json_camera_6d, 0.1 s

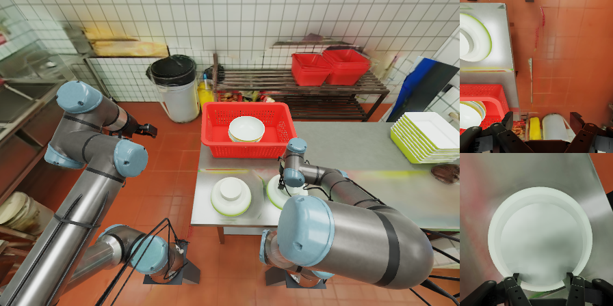R 277 160 961, 1 62 78, -38 73 -57, 65. L -341 -69 702, 0 18 98, -100 -2 1, 88. Camera 932, -1 -63 -78
{"right": {"position": [0.277, 0.160, 0.961], "rotation": [0.923, 0.294, -0.248, -0.384, 0.725, -0.571], "gripper": 0.065}, "left": {"position": [-0.341, -0.069, 0.702], "rotation": [-0.018, 0.983, -0.185, -1.000, -0.017, 0.005], "gripper": 0.088}}

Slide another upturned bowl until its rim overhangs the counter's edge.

{"right": {"position": [0.299, 0.168, 0.955], "rotation": [0.924, 0.294, -0.245, -0.383, 0.724, -0.574], "gripper": 0.065}, "left": {"position": [-0.341, -0.069, 0.702], "rotation": [-0.018, 0.983, -0.185, -1.000, -0.017, 0.005], "gripper": 0.088}}
